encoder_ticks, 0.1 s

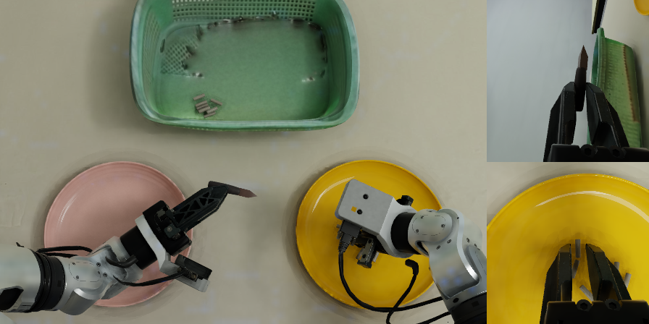R joints -32 -61 44 6 28 24 54, 288 -134 20, 17 58 -80, 96 -29 -1, 14. L joints -65 55 -119 -13 13 22 58, 294 34 107, 65 -76 9, 11 -3 -99, 11. Camera 81 -18 927, 30 3 -95, 11 -99 0
1681,1350,2545,2117,2361,2317,2664,14,1306,2670,697,1895,2194,2300,2710,11

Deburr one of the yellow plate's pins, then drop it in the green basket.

1693,1354,2549,2129,2356,2298,2660,13,1306,2670,697,1895,2194,2299,2710,0
